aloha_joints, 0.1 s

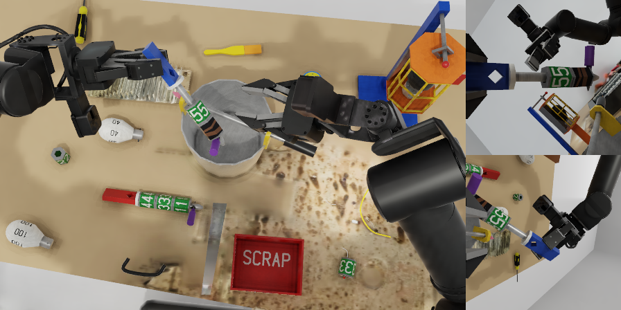R joints -34 -29 26 -124 -12 51 56, 453 4 341, 22 87 -45, 97 -15 20, 34. L joints -60 52 -63 -72 -88 -29 69, 510 160 336, 7 -99 15, 76 -5 -65, 30. Camera 159 1 1087, 27 3 -96, 10 -99 0
[-1.042, 0.906, -1.097, -1.249, -1.540, -0.507, 1.204, 0.28, -0.588, -0.506, 0.452, -2.156, -0.216, 0.888, 0.982, 0.32]

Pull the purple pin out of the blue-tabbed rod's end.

[-0.935, 0.895, -1.075, -1.173, -1.355, -0.548, 1.182, 0.00, -0.619, -0.433, 0.464, -2.124, -0.169, 0.852, 1.004, 0.33]
